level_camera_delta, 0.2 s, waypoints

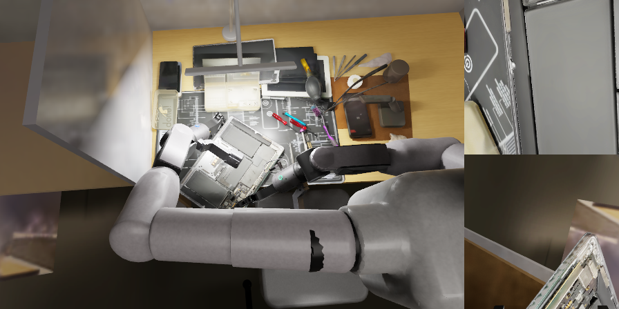R 43 873 106, -64 72 -27, -67 -69 -27, 70. L -33 889 392, 42 70 58, -43 72 -55, 0. Camera 899, 0 96 29, 100 0 0

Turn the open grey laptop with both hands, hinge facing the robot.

R492495502498501507500 L525501502499511498500
